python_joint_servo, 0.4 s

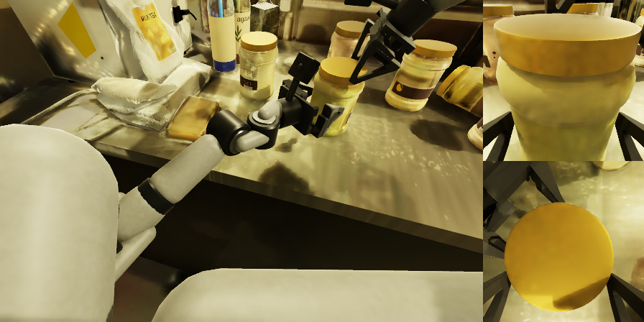R joints -74 60 -50 -104 33 46 -67, 530 -164 155, 15 44 -89, 95 -30 2, 86. L joints -16 27 -37 -126 31 25 -8, 522 -116 81, 52 -85 -10, -85 -52 1, 88. Torso joints 560. Base. Camera 63 59 377, 68 1 -73, 1 -100 0
right.servo_j([-1.297, 1.056, -0.874, -1.824, 0.568, 0.811, -1.171])
right.gripper.move(0.086)
left.servo_j([-0.284, 0.473, -0.651, -2.198, 0.532, 0.445, -0.140])
left.gripper.move(0.088)
torso.move(0.560)
base.move(0.000, 0.000, 0.000)

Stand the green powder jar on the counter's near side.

right.servo_j([-1.283, 1.014, -0.859, -1.728, 0.448, 0.603, -1.366])
right.gripper.move(0.068)
left.servo_j([-0.357, 0.490, -0.596, -2.063, 0.572, 0.362, -0.463])
left.gripper.move(0.068)
